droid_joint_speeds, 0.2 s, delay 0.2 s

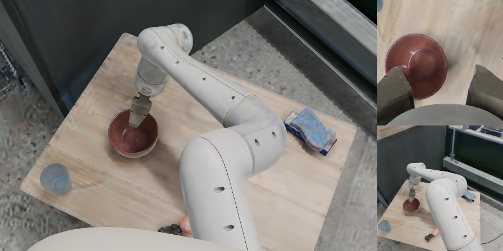R joints 25 63 27 45 -3 73 -52, 689 212 100, -17 31 -94, 99 3 -17, 93. Camera 105 -13 1272, 42 6 -90, 13 -99 0

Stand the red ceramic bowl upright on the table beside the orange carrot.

[-0.01, 0.05, 0.00, 0.01, -0.02, -0.05, -0.01, 0.59]
